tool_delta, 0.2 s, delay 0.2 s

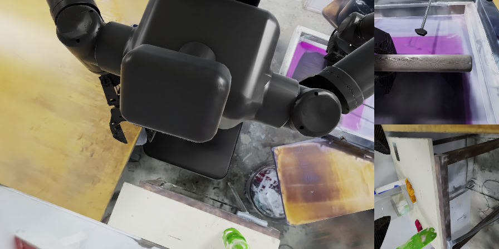R -165 827 99, 23 58 -78, 94 -35 1, 94. L 626 911 360, 54 81 -23, -75 59 31, 22. Camera 990, 0 98 21, 100 0 0

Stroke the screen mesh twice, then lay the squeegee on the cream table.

R500500500500500500501 L501532480498500500478
